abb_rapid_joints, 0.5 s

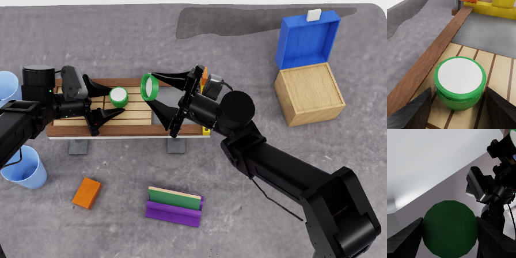R joints 30 104 60 53 -34 130, 407 20 252, 45 88 11, -48 34 -81, 55. L joints -5 115 77 -9 53 41, 458 118 113, 32 -84 -44, -94 -35 0, 53. Camera -13 -14 928, 43 -6 -90, -6 -100 4
T_ROB_R: MoveAbsJ [29.6,104.3,60.3,52.8,-34.5,129.8], vmax, fine, tool0;
T_ROB_R: g_MoveTo 54.7;
T_ROB_L: MoveAbsJ [-5.1,115.4,76.7,-8.9,52.5,40.9], vmax, fine, tool0;
T_ROB_L: g_MoveTo 53.4;

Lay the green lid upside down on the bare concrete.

T_ROB_R: MoveAbsJ [29.6,104.3,60.3,52.9,-34.4,129.8], vmax, fine, tool0;
T_ROB_R: g_MoveTo 42.2;
T_ROB_L: MoveAbsJ [-2.3,109.9,77.5,-16.5,55.0,42.2], vmax, fine, tool0;
T_ROB_L: g_MoveTo 63.6;
